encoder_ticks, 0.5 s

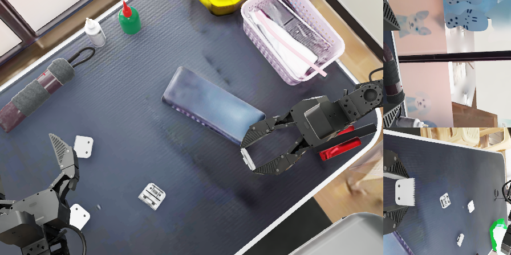R joints -29 -91 76 -136 -35 2 22, 229 -116 101, 8 76 -64, 99 -10 0, 45. L joints 23 11 7 -133 10 30 -8, 478 228 165, 95 -15 -26, -16 -99 0, 108. Camera 203 43 960, 16 -10 -98, -55 -83 0
1721,1017,2910,501,1651,2069,2298,45,2308,2168,2126,530,2163,2389,1959,108

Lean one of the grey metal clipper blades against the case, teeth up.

1759,978,2958,504,1638,1982,2185,33,2308,2168,2126,530,2163,2389,1959,108
